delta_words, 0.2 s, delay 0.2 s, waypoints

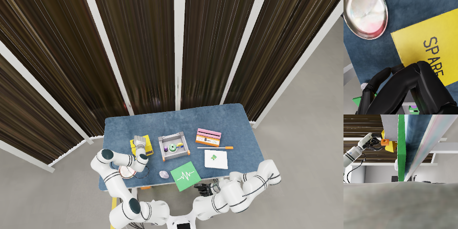R 124 1291 266, -90 0 43, 0 100 0, 36, tips -19 95 112, -35 124 135, -30 86 77, -42 85 60, -61 80 54. L -250 1181 498, 0 98 -17, 1 17 98, 35, tips 11 92 115, 33 122 142, 31 83 84, 45 84 68, 61 80 58. Camera 1296, -2 83 55, 100 3 0

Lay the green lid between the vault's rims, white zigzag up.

R tipaway 0 open 5t500500499i500499500m500500500 L right 6 down 16 near 18 tipaway 0 open 5t500501499i500499500l500500500
